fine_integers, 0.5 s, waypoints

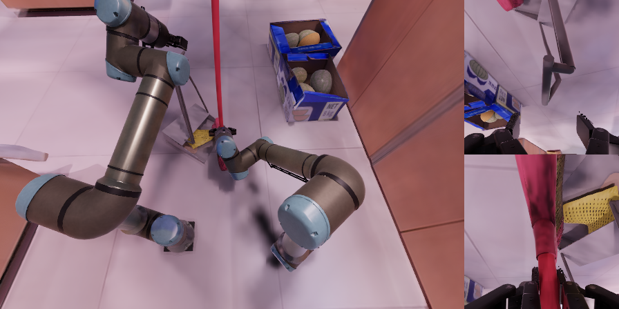R 484 85 246, 76 10 -64, -8 100 5, 21. L 607 237 615, 67 -23 -71, 33 95 0, 68. Camera -123 37 1065, 48 0 -87, -2 -100 -1
48352,8493,24573,-659,22654,1047,2130,60688,23746,61474,3919,23303,-1593,6810

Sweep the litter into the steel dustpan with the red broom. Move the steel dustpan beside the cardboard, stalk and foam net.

53163,-609,23573,-671,22653,1045,0,60607,23729,61563,3917,23312,-1585,6754
